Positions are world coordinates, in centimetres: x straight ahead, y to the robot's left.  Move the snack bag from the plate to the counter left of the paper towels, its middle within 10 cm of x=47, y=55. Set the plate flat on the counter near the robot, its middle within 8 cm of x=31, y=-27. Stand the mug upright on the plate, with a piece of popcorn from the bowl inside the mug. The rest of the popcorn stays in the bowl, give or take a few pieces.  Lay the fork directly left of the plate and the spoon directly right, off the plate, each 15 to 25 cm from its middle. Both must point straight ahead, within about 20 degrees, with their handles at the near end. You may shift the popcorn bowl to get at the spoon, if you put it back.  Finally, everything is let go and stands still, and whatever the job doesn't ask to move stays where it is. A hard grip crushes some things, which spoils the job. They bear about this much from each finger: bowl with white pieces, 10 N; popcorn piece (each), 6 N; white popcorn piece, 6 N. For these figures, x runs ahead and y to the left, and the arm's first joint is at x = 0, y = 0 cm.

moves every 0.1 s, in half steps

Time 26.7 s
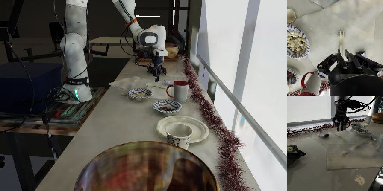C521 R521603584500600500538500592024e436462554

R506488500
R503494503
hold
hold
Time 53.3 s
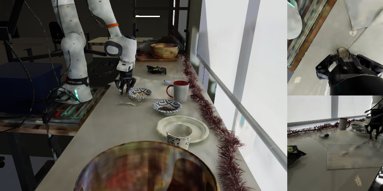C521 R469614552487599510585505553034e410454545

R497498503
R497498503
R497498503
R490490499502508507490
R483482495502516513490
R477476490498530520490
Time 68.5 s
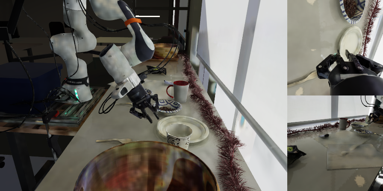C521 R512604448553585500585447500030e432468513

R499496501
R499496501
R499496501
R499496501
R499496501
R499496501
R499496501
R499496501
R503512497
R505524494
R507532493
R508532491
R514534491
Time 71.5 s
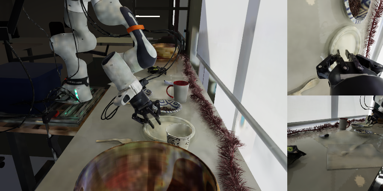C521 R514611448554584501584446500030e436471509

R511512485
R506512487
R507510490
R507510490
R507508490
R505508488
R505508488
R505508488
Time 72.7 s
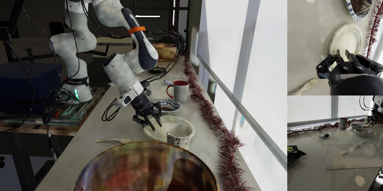C521 R515612447553585500585447500030e437473508

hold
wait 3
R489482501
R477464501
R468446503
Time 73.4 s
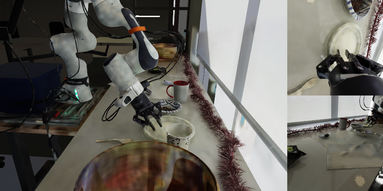C521 R515612446553585499585447500030e437472508

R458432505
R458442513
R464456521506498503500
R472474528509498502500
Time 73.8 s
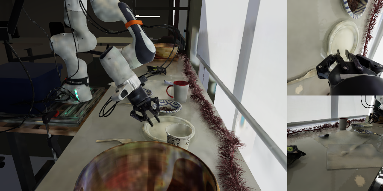C521 R513605443554584496584446501030e434469511

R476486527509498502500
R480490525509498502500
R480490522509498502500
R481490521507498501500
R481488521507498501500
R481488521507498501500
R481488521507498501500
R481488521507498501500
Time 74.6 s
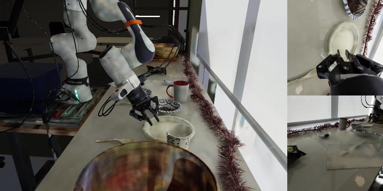C521 R512605444553585497585447501030e433469512

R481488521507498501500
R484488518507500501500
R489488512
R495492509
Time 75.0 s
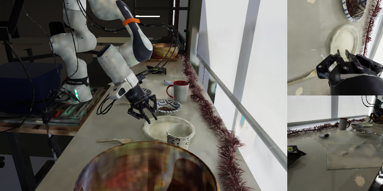C521 R510604446553585499585447500030e432467513

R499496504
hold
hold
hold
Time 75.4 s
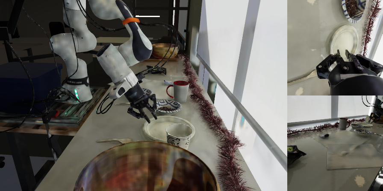C521 R510603447553585500585447500030e431467514

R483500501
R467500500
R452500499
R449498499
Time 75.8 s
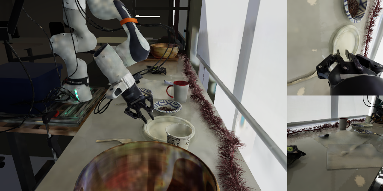C521 R506604446553585500585447498030e430466514

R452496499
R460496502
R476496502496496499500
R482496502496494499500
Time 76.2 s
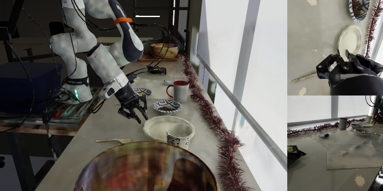C521 R500604446552585500585448497030e428465515

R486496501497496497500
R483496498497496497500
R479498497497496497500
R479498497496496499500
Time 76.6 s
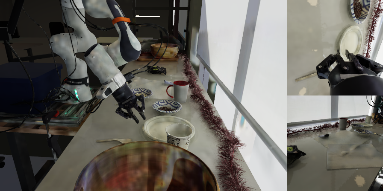C521 R497604447552585501585448497030e427464515

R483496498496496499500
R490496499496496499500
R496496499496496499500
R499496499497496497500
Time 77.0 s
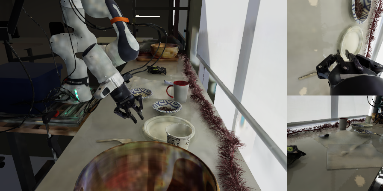C521 R495604447552585500585448497030e426464516

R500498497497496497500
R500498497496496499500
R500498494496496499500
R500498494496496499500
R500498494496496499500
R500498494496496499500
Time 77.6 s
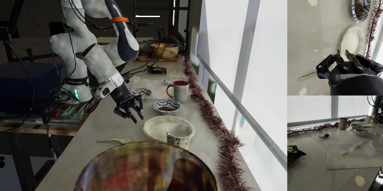C521 R495604447552585501585448497030e426464516

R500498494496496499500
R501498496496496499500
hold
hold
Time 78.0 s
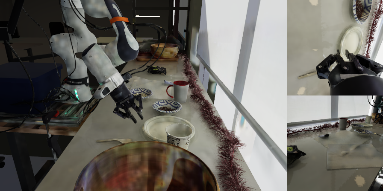C521 R495604447552585500585448499030e426464516

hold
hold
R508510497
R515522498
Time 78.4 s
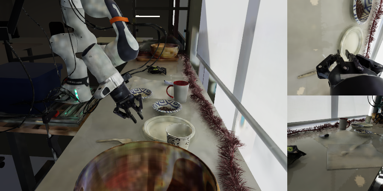C521 R495604447552585500585448500030e426464516

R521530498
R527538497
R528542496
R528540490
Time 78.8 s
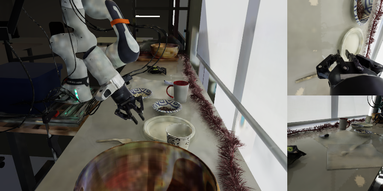C521 R497606448553585501585447500030e427465514

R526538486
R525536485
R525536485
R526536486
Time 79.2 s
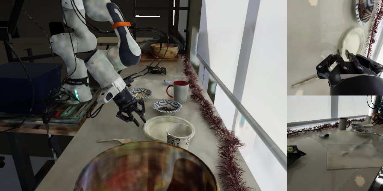C521 R498609448554584502584446500030e429466512

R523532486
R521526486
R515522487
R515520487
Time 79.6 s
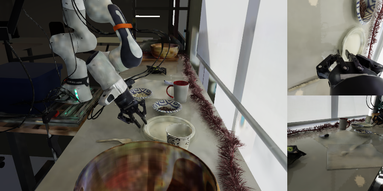C521 R499610448554584502584446500030e430468511

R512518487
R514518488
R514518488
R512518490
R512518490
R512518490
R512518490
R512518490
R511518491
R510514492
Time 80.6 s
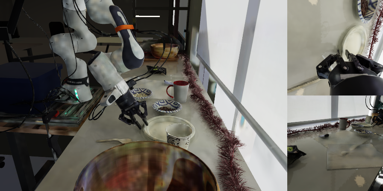C521 R501612447553585500585447500030e431468510

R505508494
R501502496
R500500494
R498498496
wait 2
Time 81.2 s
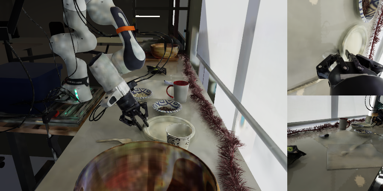C521 R501613446553585500585447500030e432469510

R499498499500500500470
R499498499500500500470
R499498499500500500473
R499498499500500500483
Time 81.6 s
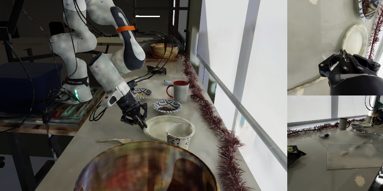C521 R501612446553585500585447500012e432469510

R497500500500500500488
R497502500500500500488
R497502500500500500489
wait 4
R484498494
R470496489
R454492482
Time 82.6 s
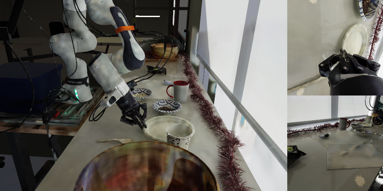C521 R500612445553585499585447500011e431469509

R441488479
R431476486
R428464496
R432454509
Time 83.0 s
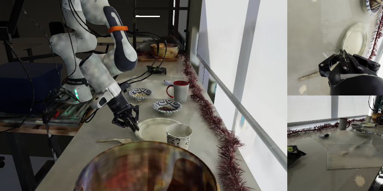C521 R492612440552585497585448499011e429468509

R438446517504494498490
R460452523504494498490
R476462527506496497490
R486472528506496497490
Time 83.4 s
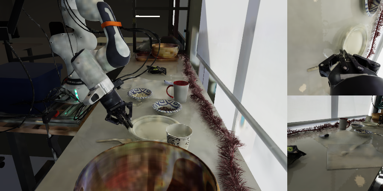C521 R486608439553585497585447500011e425466511

R491480527506496500490
R491482524506496500490
R493482523506496500490
R494482522504496498490
R494482522
R494482522
R494482522
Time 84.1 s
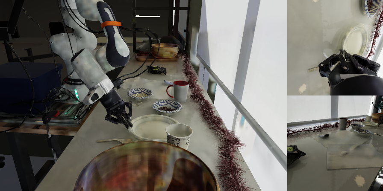C521 R486608440553585498585447500011e425465512

R495480520
R492482517
R493484510
R493490507
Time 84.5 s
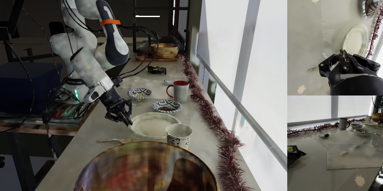C521 R486606441553585499585447501011e424464513

R495494506
R495496506
R496496504
R496494504
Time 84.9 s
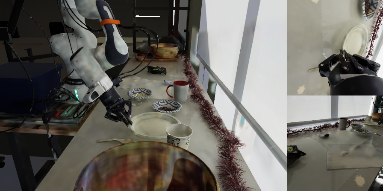C521 R486606442553585499585447501011e424464513

R497494503
R497494503
R497494503
R497496503
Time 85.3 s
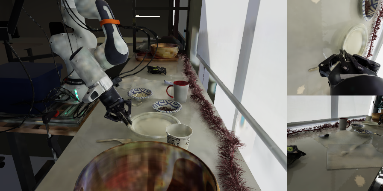C521 R485606442553585499585447501011e424464513

R499496501
hold
hold
hold
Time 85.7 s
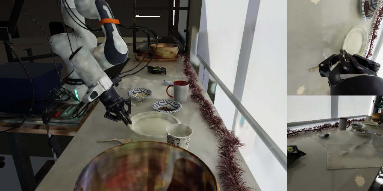C521 R485606442553585500585447501011e423464514

hold
R481498512501494501490
R461498522501484501490
R438498533500474500490
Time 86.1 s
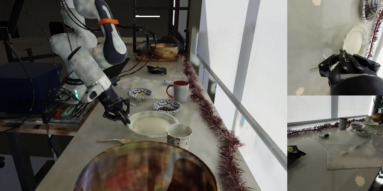C521 R482606444552585503585448504011e422463514

R421496539499466499490
R413494542497460497490
R411494544497456497490
R413492545497456497490
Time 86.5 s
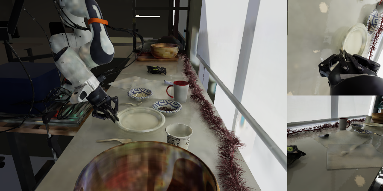C521 R469606450551585514583448518011e417461516

R423492540496458496490
R443494529496468496490
R456502522494474497490
R465510517494478497490
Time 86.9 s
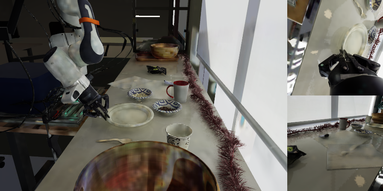C521 R459606456548585522580447530011e414460517

R471514514494480497490
R475514510494482497490
R480516504494486497490
R486518498496490496490
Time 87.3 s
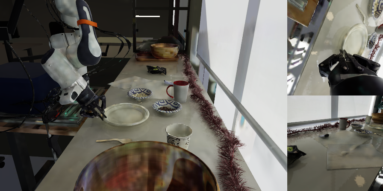C521 R455608459547585524577447535011e413460517

R490520496496492496490
R491524492496494496490
R492526490497496497490
R494528489
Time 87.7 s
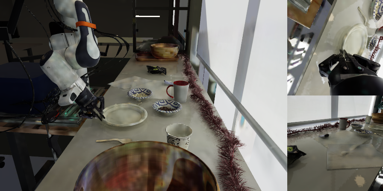C521 R453609460547585525577447536011e413461516

R498522487494498497490
R502518486494498497490
R504514484494498497490
R503512481493498496490
R503512481493498496490
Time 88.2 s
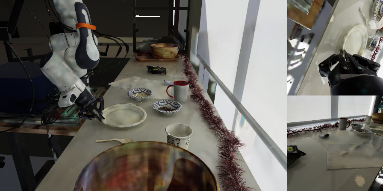C521 R453611461546585526577447536011e413461516

R503512481494498497490
R505512483494500497490
R505512483494500497490
R505512483494500497490
R505512483494500497490
R505512483494500497490
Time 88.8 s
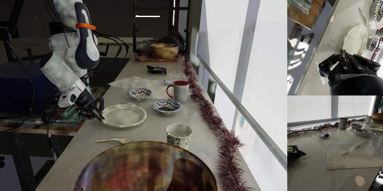C521 R453611460546585526576447537011e413461515

R503512481494500497490
R503510481
R504506484
R505502486
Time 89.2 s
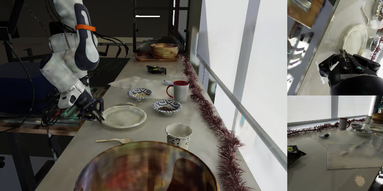C521 R453612460547585525576447537011e414461514

R505502486
R505502486
R504502487
R504502487
R504502487
R504502487
R504502487
R505502488
R504502493
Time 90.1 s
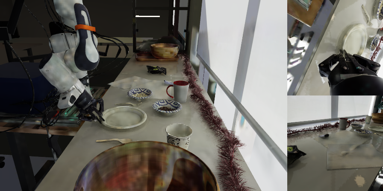C521 R453612459547585524576447538011e414462514

R503500497
hold
hold
hold
R501500499500500500518
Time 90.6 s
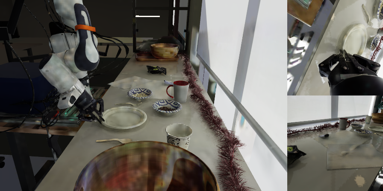C521 R453612458547585524576447538011e414462514

R501500499500500500518
R503500500500500500518
R501500501500500500509
hold
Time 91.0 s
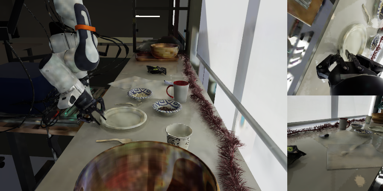C521 R453612458547585524576447538030e414462514

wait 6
R494482497
R487464494
R490436496
R492410503
R508396518
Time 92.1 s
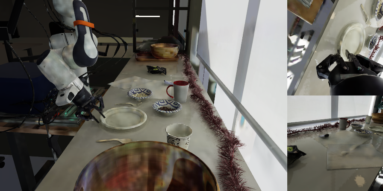C521 R453606456548585523575447539030e412460517

R520392532503498503500
R536414552500496506500
R550438570499494510500
R559458581499492513500
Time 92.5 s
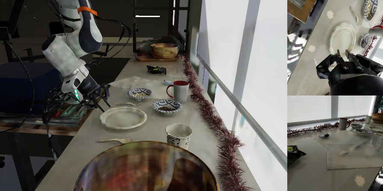C521 R461595459548585523574447542030e409457527

R559470581498492514500
R557476574494492516500
R554478568494492516500
R553478567494494516500
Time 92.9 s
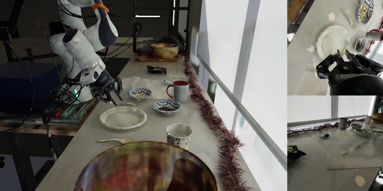C521 R473592469542587524574452547030e409455534

R552478564494494516500
R552478564492494515500
R552480561491494516500
R552480561491494516500
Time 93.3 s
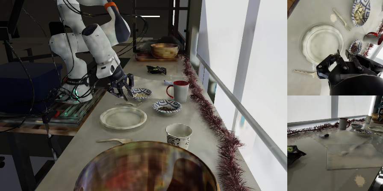C521 R484590478537590523574457552030e410455538

R552482561491494516500
R554482560491494513500
R555482556491494513500
R558482553491494513500
